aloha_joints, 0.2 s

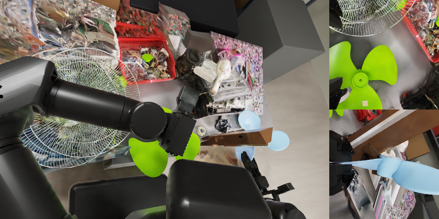R joints 85 -39 -23 -107 -80 -42 32, 174 -521 150, 97 3 -22, -5 -94 -35, 4. L joints 83 152 91 -133 162 9 86, 297 -39 285, 31 -15 -94, -42 -91 0, 82. Camera 146 196 923, 29 -36 -88, -11 -93 35
[1.445, 2.650, 1.582, -2.329, 2.823, 0.155, 1.505, 1.00, 1.483, -0.682, -0.396, -1.860, -1.391, -0.730, 0.557, 0.05]

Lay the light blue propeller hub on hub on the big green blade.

[1.445, 2.650, 1.582, -2.329, 2.823, 0.155, 1.505, 1.00, 1.596, -0.670, -0.493, -1.934, -1.435, -0.721, 0.576, 0.00]
